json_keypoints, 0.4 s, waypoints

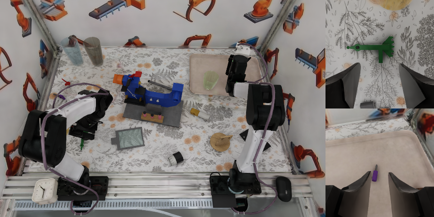R 547 -375 105, 90 -33 -30, -31 -95 10, 28. L 220 318 58, -2 62 -78, 100 4 1, 64. Camera -172 7 954, 49 -2 -87, -1 -100 2
{"right": {"points": [439.1, -336.3, 141.5, 554.1, -352.7, 103.0, 539.1, -398.2, 107.7]}, "left": {"points": [222.4, 243.1, 151.8, 261.7, 319.7, 58.3, 178.1, 316.2, 57.8]}}

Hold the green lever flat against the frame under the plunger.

{"right": {"points": [449.7, -329.3, 107.5, 565.6, -352.3, 75.5, 547.0, -396.8, 76.4]}, "left": {"points": [224.3, 243.0, 152.5, 264.0, 318.9, 58.5, 179.7, 315.1, 57.7]}}
